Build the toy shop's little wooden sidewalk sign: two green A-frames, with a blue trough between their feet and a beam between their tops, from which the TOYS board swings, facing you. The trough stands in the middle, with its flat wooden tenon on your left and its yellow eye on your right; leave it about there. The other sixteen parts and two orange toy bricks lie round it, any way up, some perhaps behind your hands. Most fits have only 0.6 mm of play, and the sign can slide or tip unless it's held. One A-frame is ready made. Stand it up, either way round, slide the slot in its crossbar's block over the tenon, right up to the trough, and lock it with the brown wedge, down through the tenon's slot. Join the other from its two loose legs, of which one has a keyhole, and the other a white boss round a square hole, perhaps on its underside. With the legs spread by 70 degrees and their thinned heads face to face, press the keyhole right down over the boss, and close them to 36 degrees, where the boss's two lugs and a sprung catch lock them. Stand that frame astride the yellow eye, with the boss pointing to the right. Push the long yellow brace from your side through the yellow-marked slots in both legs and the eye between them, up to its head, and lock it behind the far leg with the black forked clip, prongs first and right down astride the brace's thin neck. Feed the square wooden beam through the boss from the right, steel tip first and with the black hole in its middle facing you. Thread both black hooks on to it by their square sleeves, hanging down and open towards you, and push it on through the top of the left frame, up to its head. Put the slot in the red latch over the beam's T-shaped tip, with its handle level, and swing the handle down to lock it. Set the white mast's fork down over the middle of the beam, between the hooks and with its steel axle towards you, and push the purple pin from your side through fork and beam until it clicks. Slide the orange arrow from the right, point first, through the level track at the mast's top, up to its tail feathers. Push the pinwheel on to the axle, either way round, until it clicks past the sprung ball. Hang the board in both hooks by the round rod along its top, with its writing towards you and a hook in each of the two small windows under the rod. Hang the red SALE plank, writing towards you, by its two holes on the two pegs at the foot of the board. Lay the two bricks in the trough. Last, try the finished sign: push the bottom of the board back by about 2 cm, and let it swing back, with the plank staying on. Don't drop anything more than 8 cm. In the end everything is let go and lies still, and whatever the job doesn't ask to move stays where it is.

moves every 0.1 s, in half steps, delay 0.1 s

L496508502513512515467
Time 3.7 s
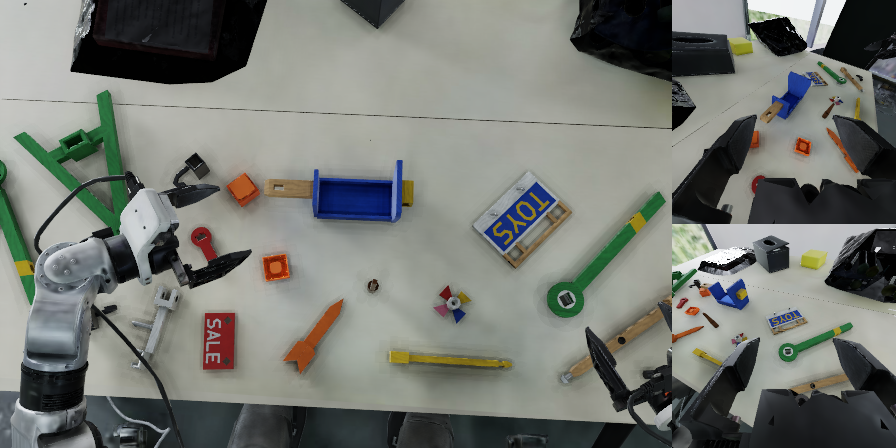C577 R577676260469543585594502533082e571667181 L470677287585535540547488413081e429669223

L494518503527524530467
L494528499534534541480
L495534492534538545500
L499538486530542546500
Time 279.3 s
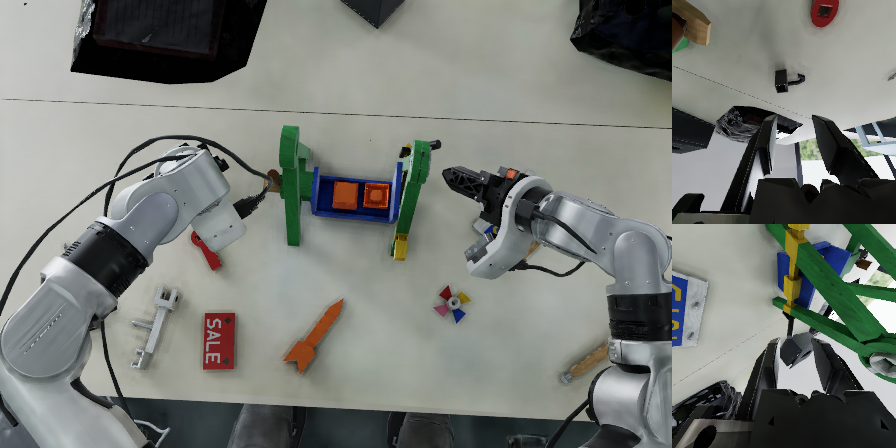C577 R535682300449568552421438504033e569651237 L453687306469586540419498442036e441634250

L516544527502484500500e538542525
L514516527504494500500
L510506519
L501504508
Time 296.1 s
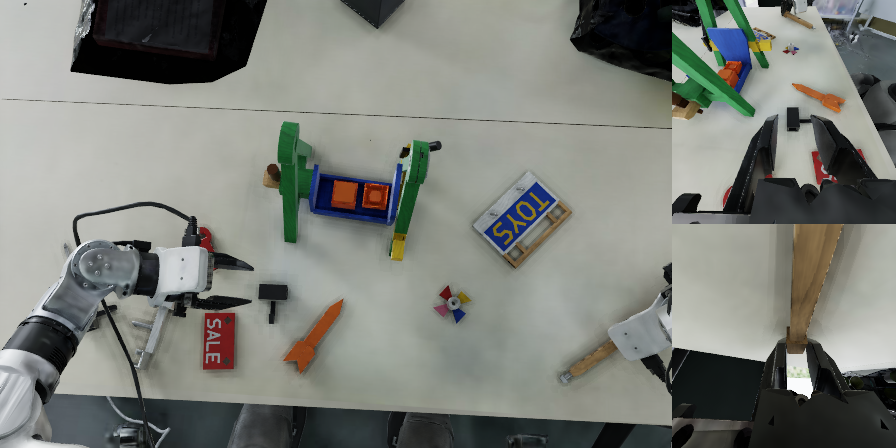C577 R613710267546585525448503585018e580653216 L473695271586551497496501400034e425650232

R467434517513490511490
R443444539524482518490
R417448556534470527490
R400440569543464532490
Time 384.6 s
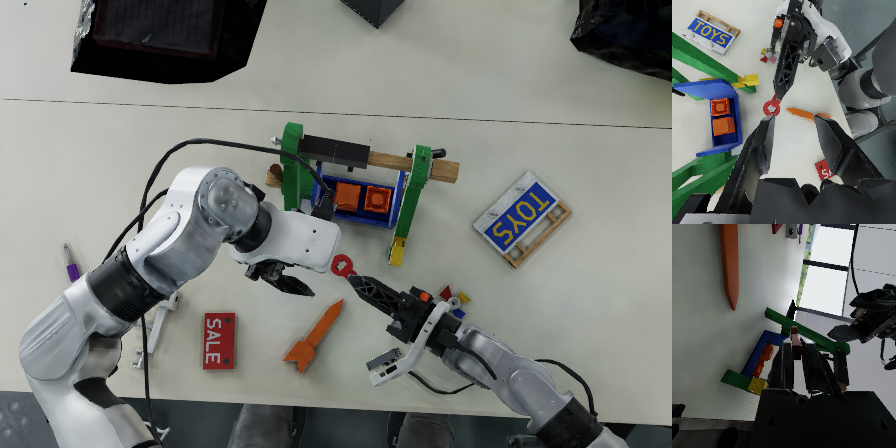C577 R503693271419522555472404498008e572672214 L495680271557577471464492407040e439648249

L498464502500504428500
L500470502504496429500
L502474504506488429500
L506478501506482431500
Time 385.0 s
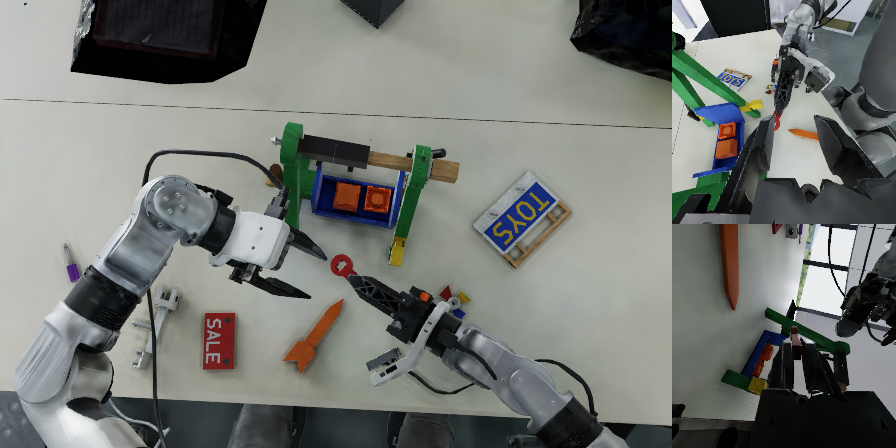C577 R503693271419522555472404498008e572672214 L494678270582547469463503407040e435657242

L504478502506476431500e489542461
L500478500504472435500e490540457
L496480498501468438500
R501482494507488513493 L490482499497462440500
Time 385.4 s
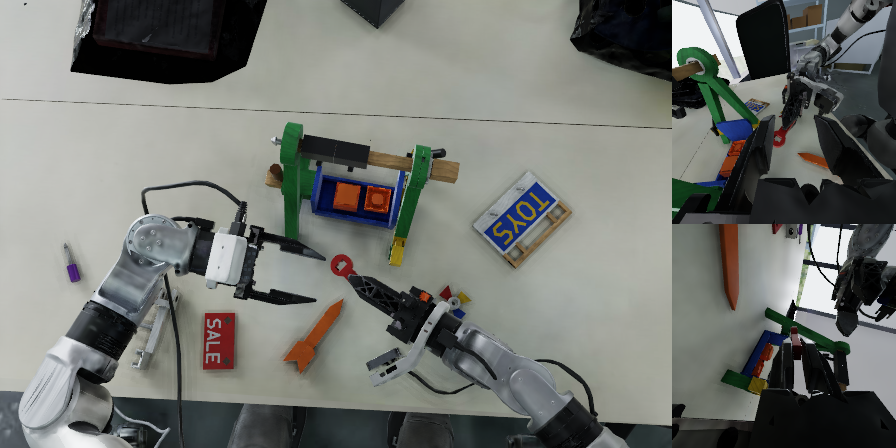C577 R503693271419522555472404498008e572672214 L495677269598513483481515403040e433665235

R501462490516474527493 L482478504499460442500
R505450486517468539493 L486480503501474462500
R508446481514468545493 L494482503502488482500
R510450479506470548493 L496492502502496496500
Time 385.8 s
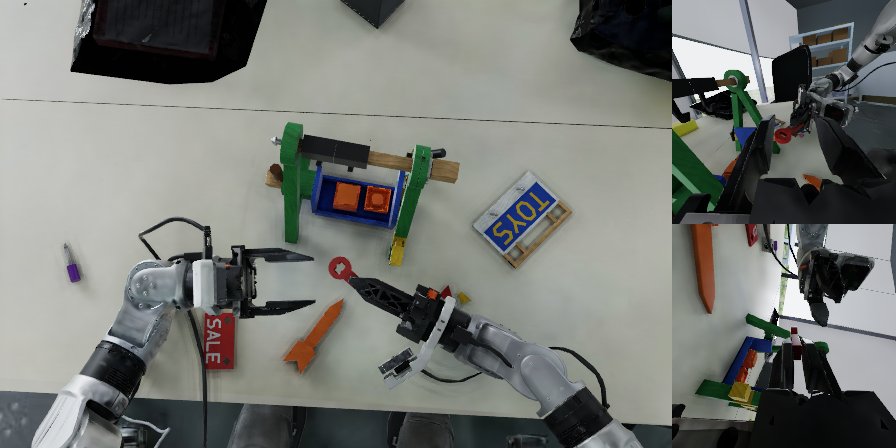C577 R503686269410503544490401487008e572671216 L493675269599485502504515401040e433672227

R510450481502470548493 L498496498
R509456483498472546493 L498498496
R509462485496476543493 L498498496
R507476491494484529493
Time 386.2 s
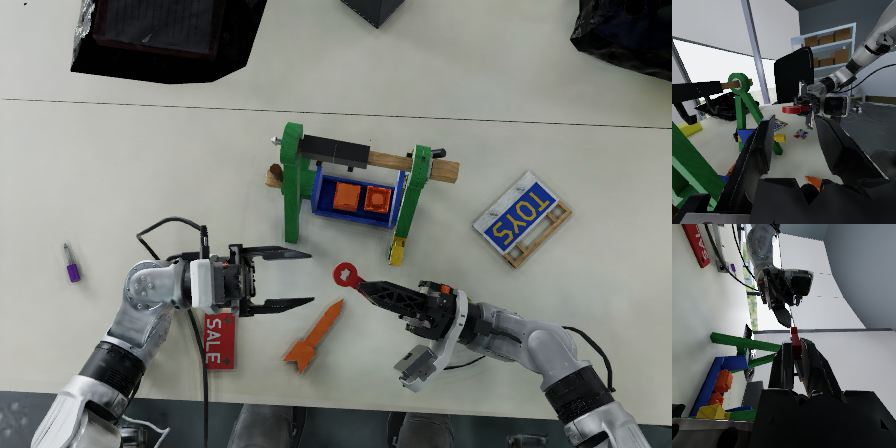C577 R505677266407475528522403486008e571670220 L493674270599484503505516401040e433672227

R504486496496490518493
R502496498499496508493
hold
hold
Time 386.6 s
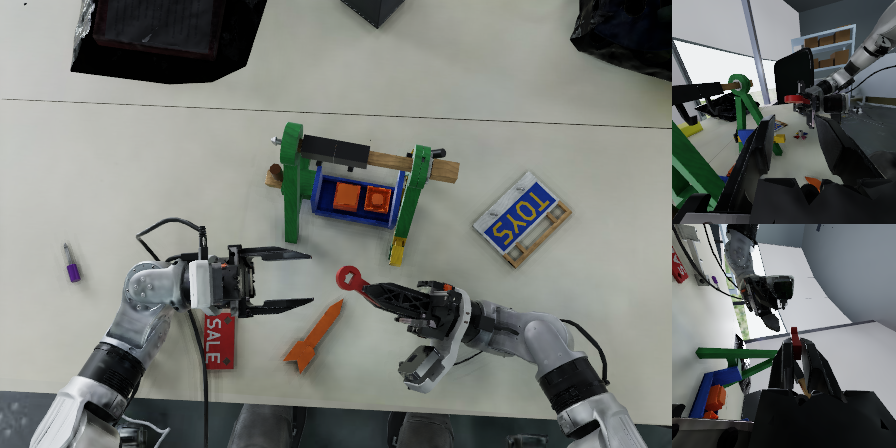C577 R505674265409465523533406489008e569671222 L493674270599484503506515401040e433672226

hold
hold
hold
hold
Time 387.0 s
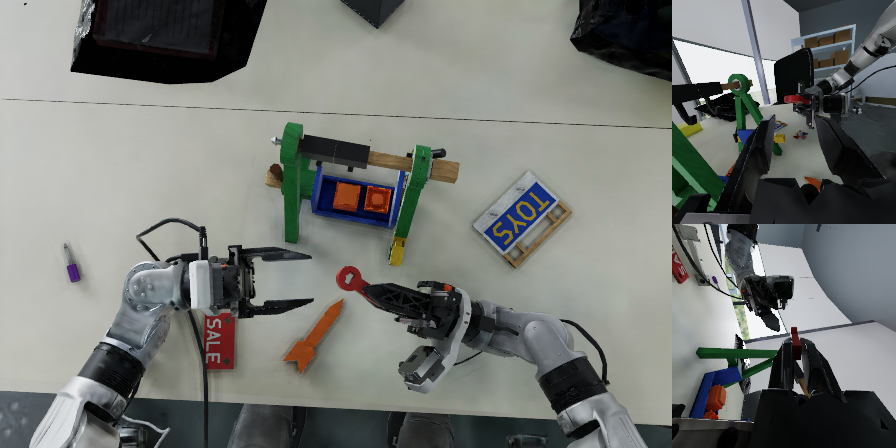C577 R505674265409465523533406489008e569671222 L493674269599484503505515401040e433672226

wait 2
L514496501500502502500
L530492501500504504500
L540492500500504504500
L538494499
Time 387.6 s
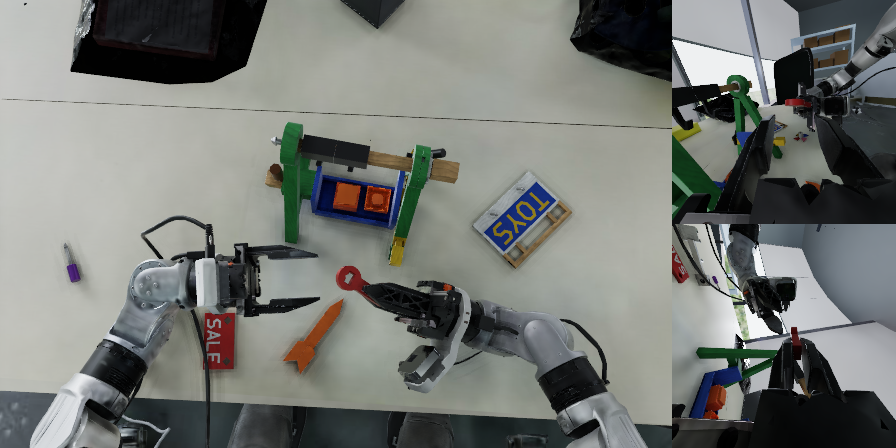C577 R505674265409465523533406489008e569671223 L495673270599484502505515401040e433672227

L532496497
L520496498
L518496498
L518496500
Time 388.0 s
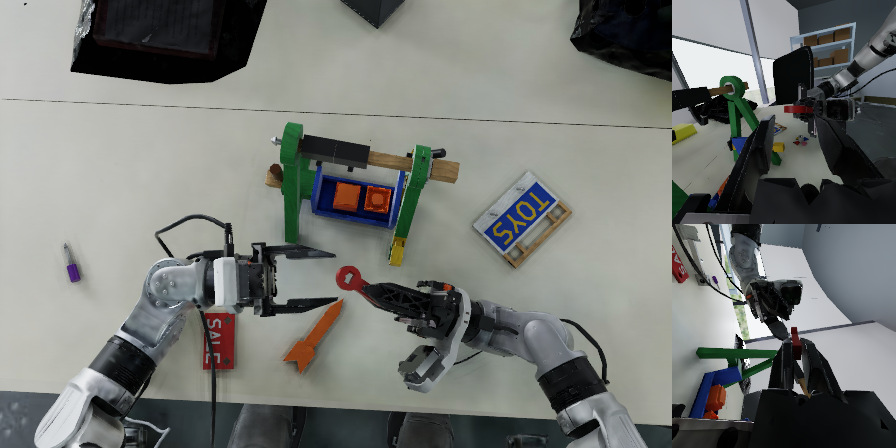C577 R505674265409465523533406489008e569671223 L500672270599485502504515401040e434672228

L522496500
L522496500
L522496498
L518496498
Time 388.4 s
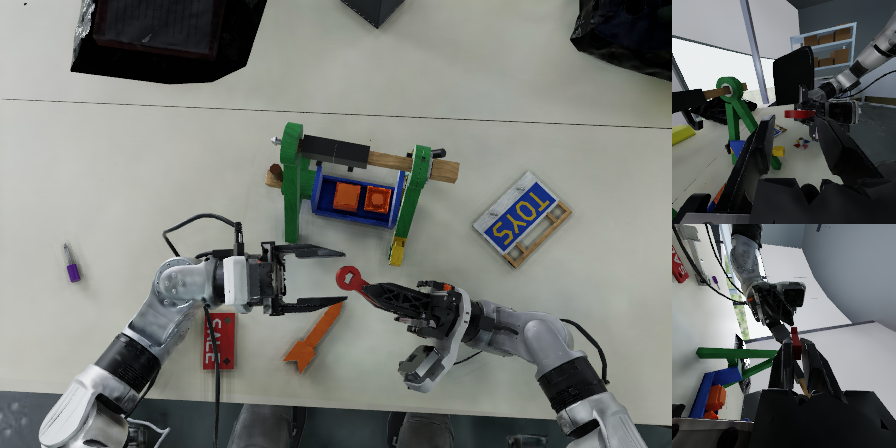C577 R505674265409465523533406489008e569671223 L503672270599485502504515401040e435672229

L512498499
L508498499
L506498499
L504498500
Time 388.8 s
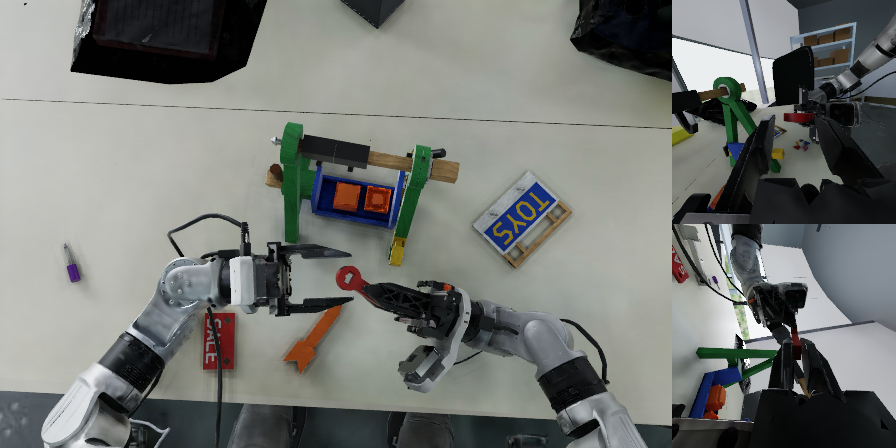C577 R505674265409465523533406489008e569671223 L504672270599485502504515401040e435673230

L504498500
hold
L502498500500502502460
L500500500500500502460
L500500500500500500472
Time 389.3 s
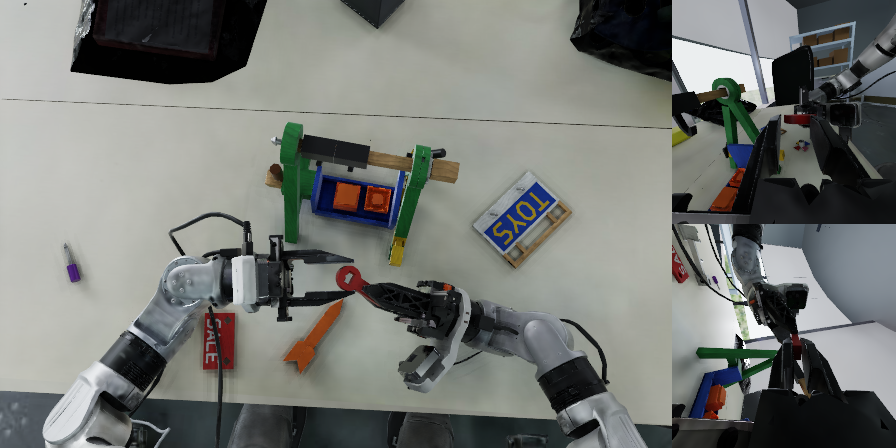C577 R505674265409465523533406489008e569671223 L504672270599485501504515401027e435673230

L500500500500500500474
L500500500500500500474
L500500500500500500474
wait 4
R500500500500500498514
R500500500500500500513
R500498500500500500510
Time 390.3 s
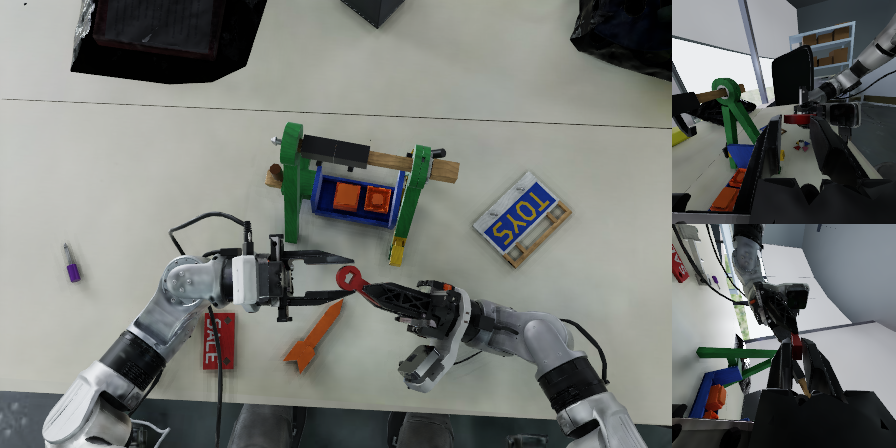C577 R505674265409466523533406489014e569671223 L504672270599486501503515401026e435673230

hold
hold
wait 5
R525508512
R550516522
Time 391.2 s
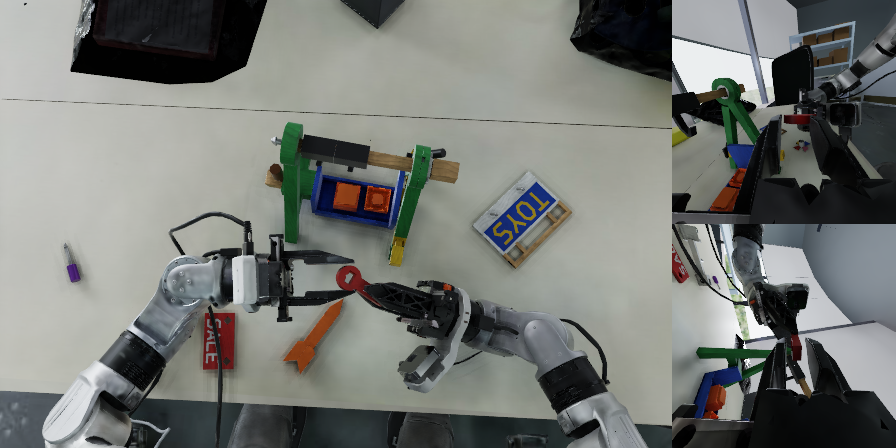C577 R506674265409465523534406489019e569671223 L504672270599486501503515401026e435673230

R567528528500502496516
R571532528497502494516
R568508542496518480510
R565486559495534468500
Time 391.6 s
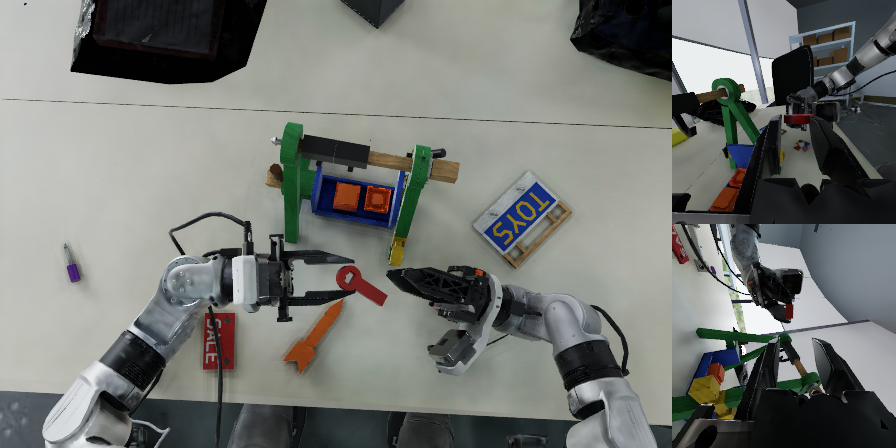C577 R516676271409466524532406487034e570667226 L504671270599486501503515401026e435672230

R567456574491550465500 L477504494513482509490
R561438583485554469500 L457508488524466520490
R561436583474554474500 L452498478538458527490
R561438577464554481500 L464482475546462526490
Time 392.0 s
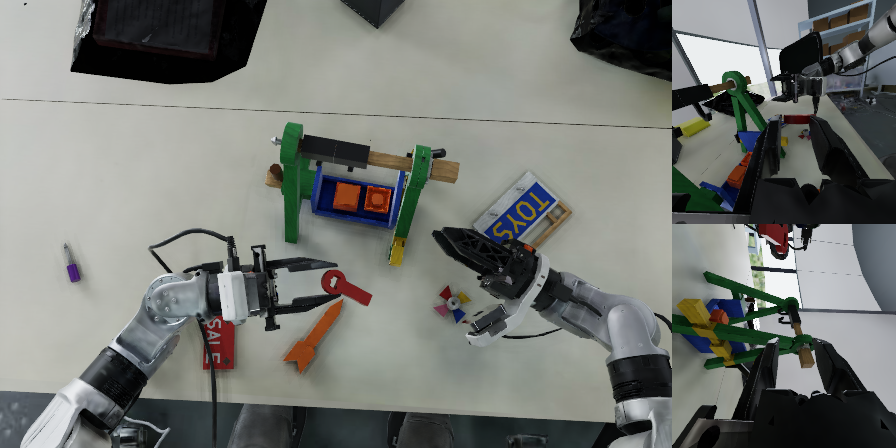C577 R528671283414489550506401489035e576660222 L499674269599494514515522404026e430669225

R540460549473536492500 L479474484552466524490
R520478524486518501500 L487474493556468521490
R507496507496504502500 L489474513560470519490
R507498505 L486480523560470519490
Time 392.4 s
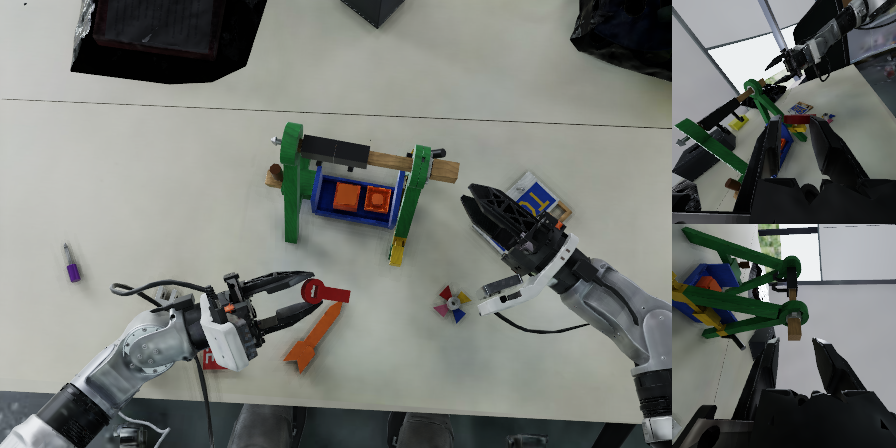C577 R533664290424502565500400502035e579655219 L494671267594501535529552420026e424663216

R508500505 L479482536560468517490
R507500505 L473484540558468515490
R504500504 L466484543558468515490
L458486546558468515490
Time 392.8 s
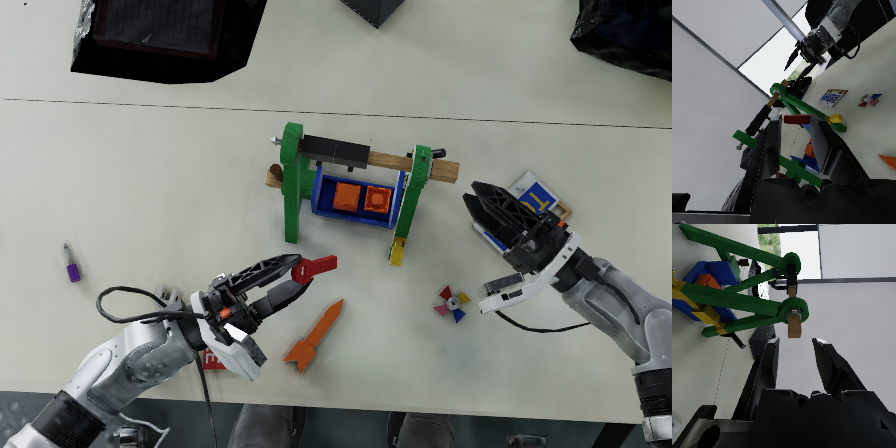C577 R533664291425502566500400503035e579655219 L491666273586493551536578449026e424663214

L452488546558468515490
L450488547560470515490
L446490551560470515490
L445494555558470517490
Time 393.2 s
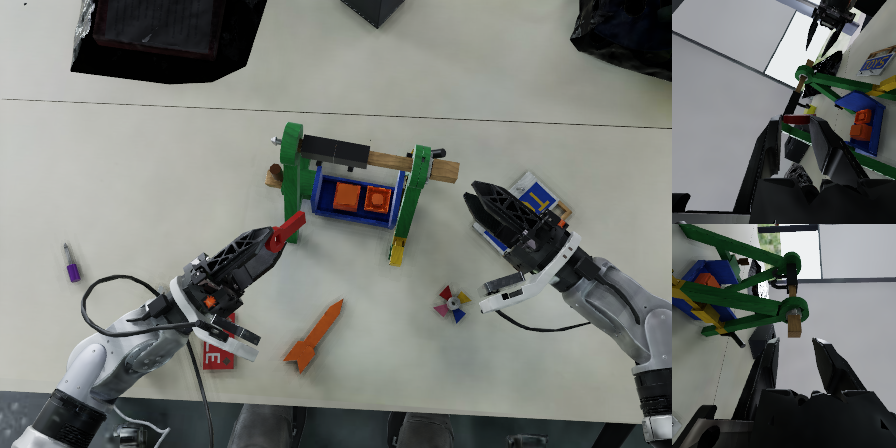C577 R534664291425502566500400502035e579655219 L483663281576479561536592487026e426667214

L445498561556470517490
L448500567556468517490
L458504572554468517490
L467508577554466517490
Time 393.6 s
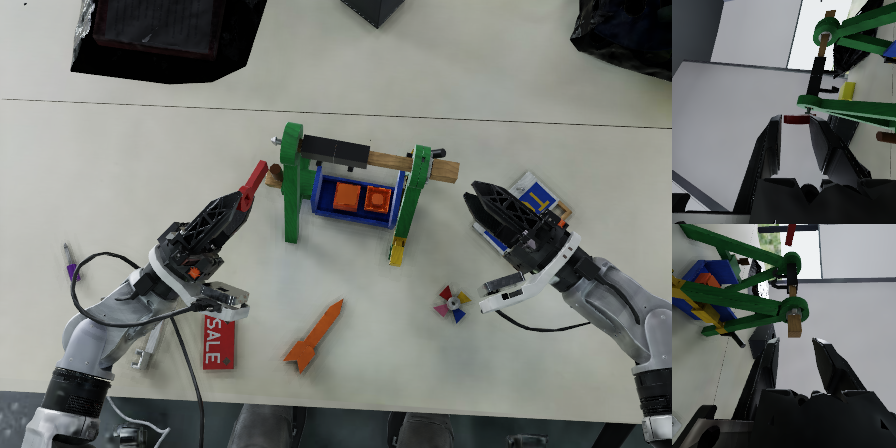C577 R534664291425502566500400502035e579655219 L475660291567462564527593526026e430671220

L490512573544472518490
L510516569536478517490
L525516554519488512490
L530516544507494507490
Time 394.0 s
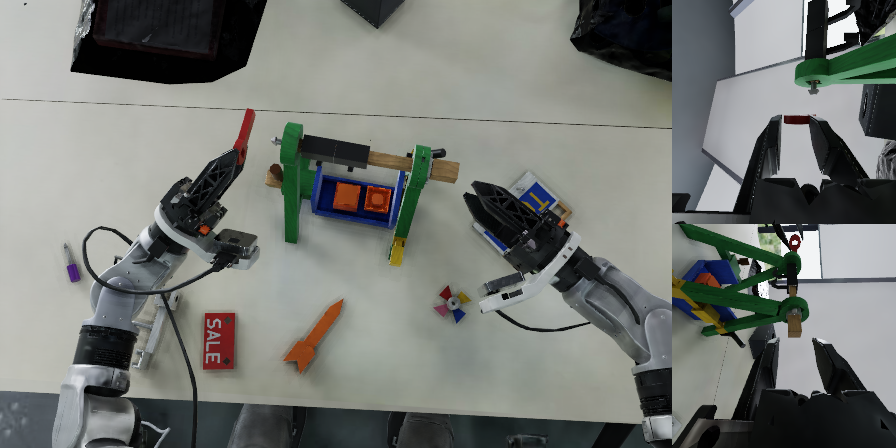C577 R534664291425502566500400502035e579655219 L475660303561450561515583553026e437674231

L522512524
L515508515
L507504507
L504500504
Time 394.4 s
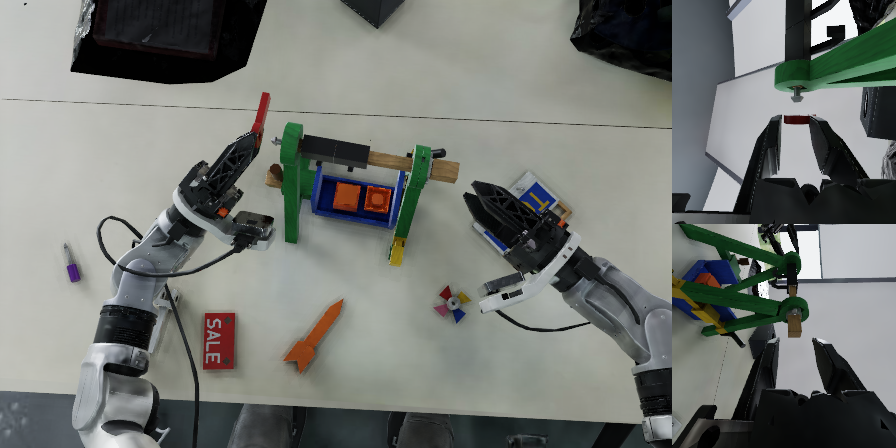C577 R534664291425502566500400502035e579655219 L478661308562451562512583554026e441674236

hold
hold
hold
hold
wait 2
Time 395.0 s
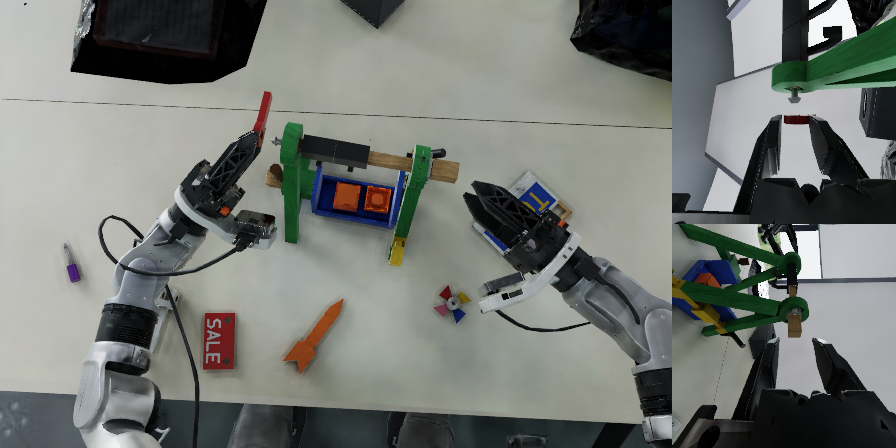C577 R534664291425502566500400502035e579655220 L479662308562451562512583554026e441674236

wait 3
R491498511
R482498520
R476500524498502498500
R480506522
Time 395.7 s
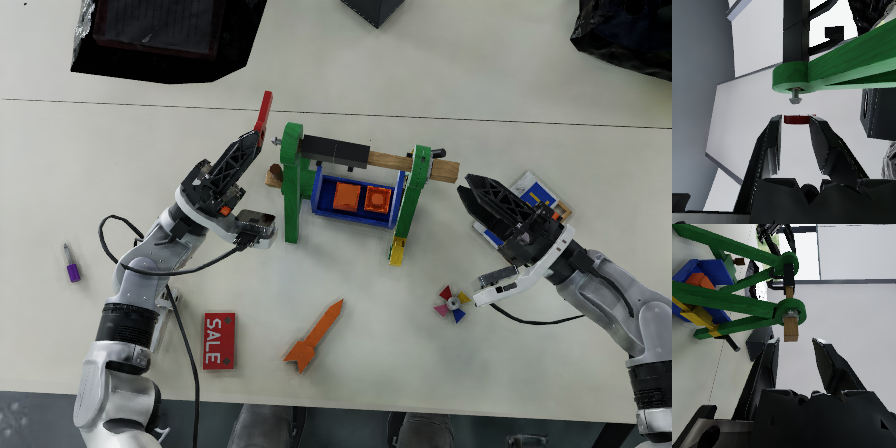C577 R531663293425501566500400501035e578656221 L479661308562451562512583555026e441674236

R481504518
R487502509
R491504507
R491504509
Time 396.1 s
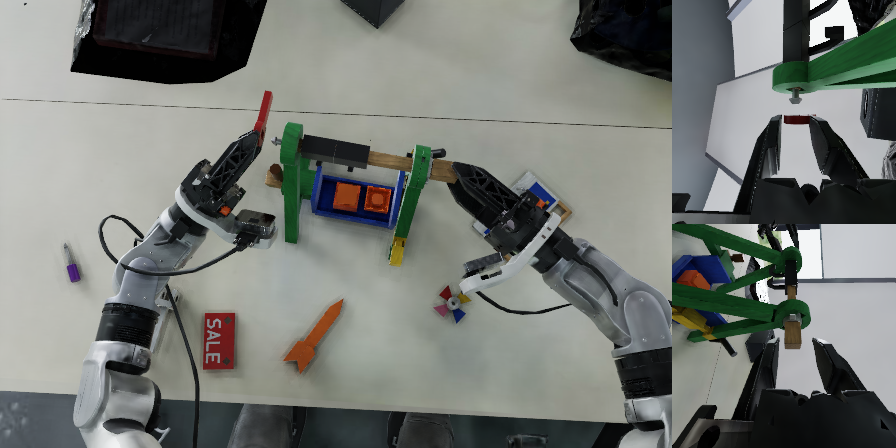C577 R529664296425503566499400502035e576657224 L479661308562451562512583555026e441674236

R487502511
R487504511
R487504509
R493504507
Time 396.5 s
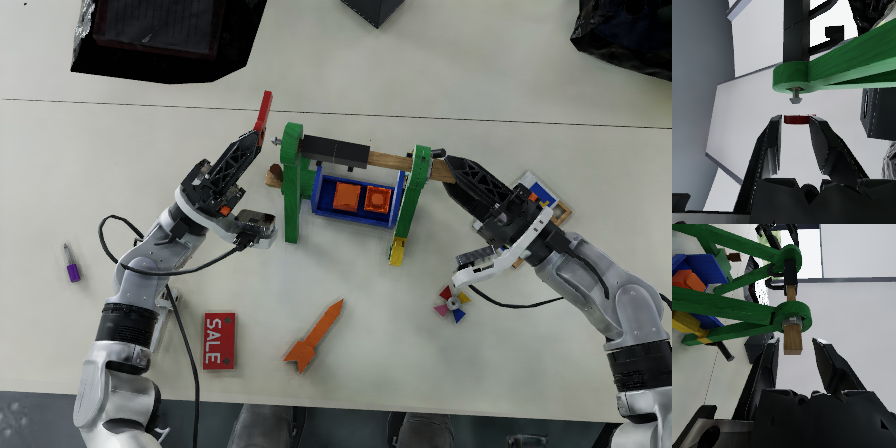C577 R526663297425502566499400503035e575657226 L479661308562451562512583555026e441674236

R496504502
R498504500
R498504498
R498504498
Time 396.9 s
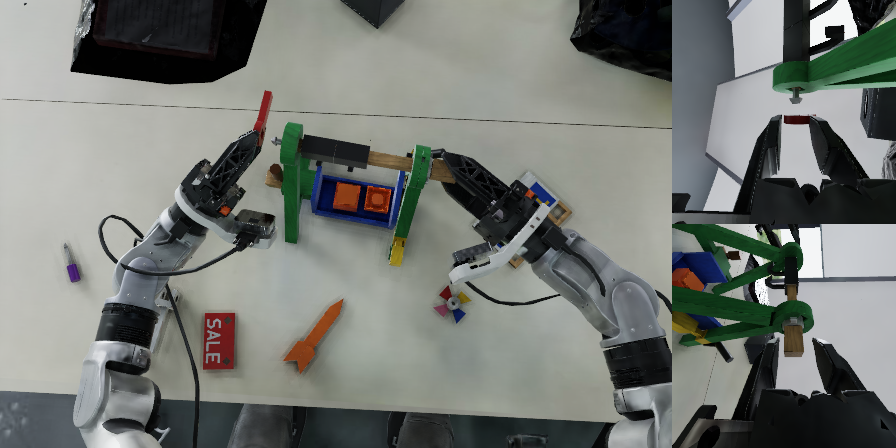C577 R526664298425503567499400503035e575658226 L479661308562451562512583555026e441673236

R496502498
hold
R498500498500498500464
R498500498500498500464
R500500500500500500478
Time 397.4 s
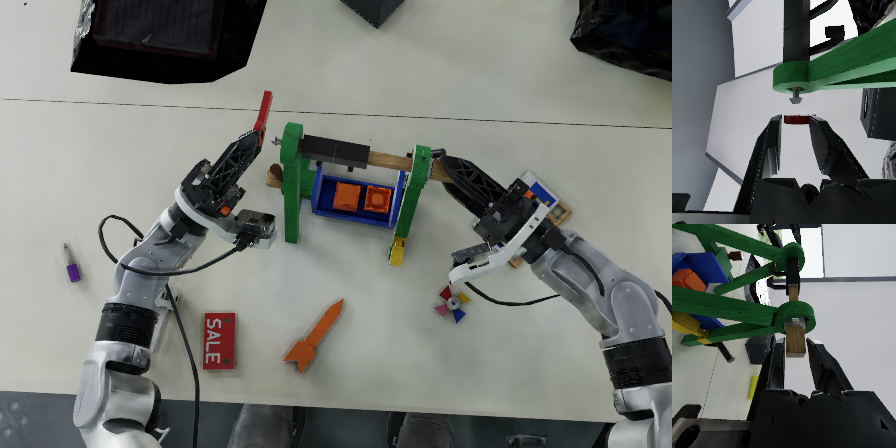C577 R526664298425503567499400503020e575658226 L479661308562451562512583555026e441673236

R500500500500500500483
R500500500500500500483
R500500500500500500483
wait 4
L504500498
L505502493500500502490
L509504491
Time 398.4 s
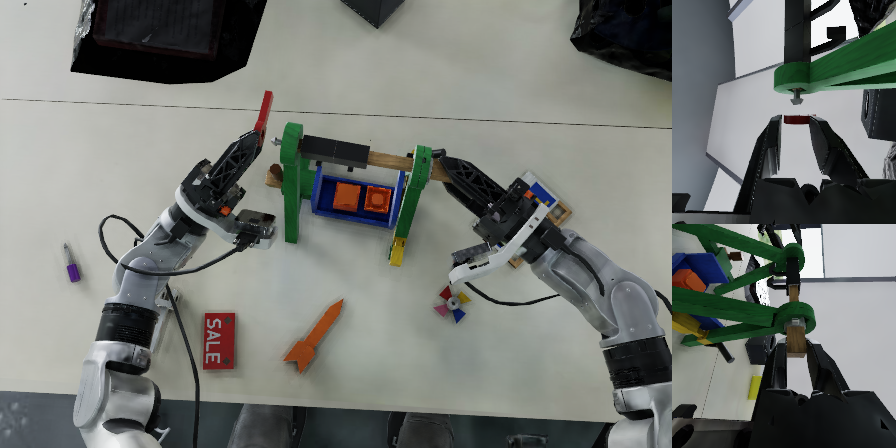C577 R526664298425503566499400503018e575658226 L479661308562450561512583555026e441674236

L507508491498500504490
L505506493
L502506498
L500506500
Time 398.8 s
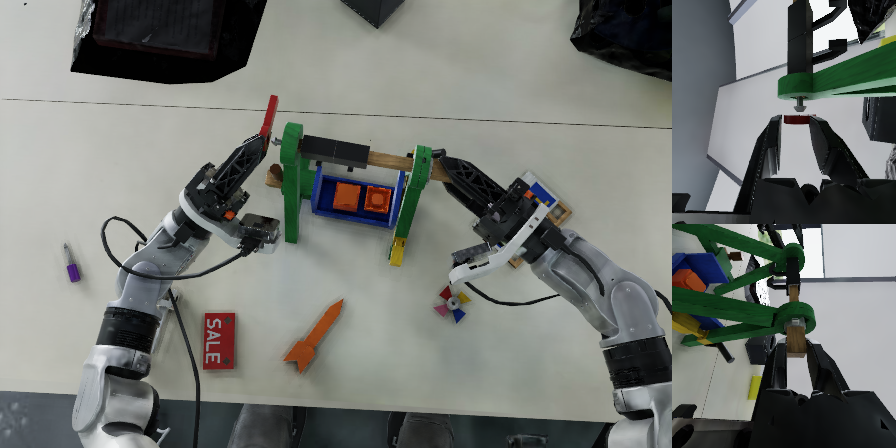C577 R526664298425503566499400503018e575658226 L481661306563451560511582555026e441674235

L498508500
L498508500
L498506500
L500504500
